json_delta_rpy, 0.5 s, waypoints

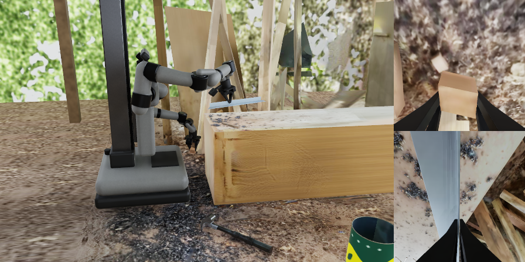R 470 88 493, 25 7 -97, -30 95 -1, 2. L 292 368 83, 0 0 -100, -92 39 0, 36. Camera 10 -1809 1018, 13 93 -34, 99 -14 0

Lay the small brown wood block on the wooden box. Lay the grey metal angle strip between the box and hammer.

{"right": {"position": {"x": -5.8, "y": -97.5, "z": 21.4}, "rotation": {"roll": 0.5, "pitch": 0.3, "yaw": -3.3}, "grip": 0.00}, "left": {"position": {"x": 0.1, "y": -0.1, "z": 0.3}, "grip": 0.00}}
